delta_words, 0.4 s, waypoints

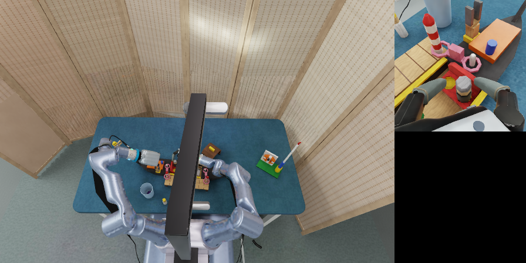R -119 1260 595, -65 58 -48, -57 4 82, 37, tips 3 70 132, 5 129 139, -7 87 84, -25 86 81, -44 91 80. L -253 1196 559, -13 96 23, 98 16 -12, 19, tips -1 72 135, 1 116 142, 11 83 87, 29 83 82, 48 89 80. Camera 1333, 1 83 55, 100 -2 0

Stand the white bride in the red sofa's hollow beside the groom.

R right 19 up 40 away 15 cw 1 tipleft 1 open 6i500500500 L right 8 down 2 near 51 cw 1 tipright 1 open 10t500499500i500502501
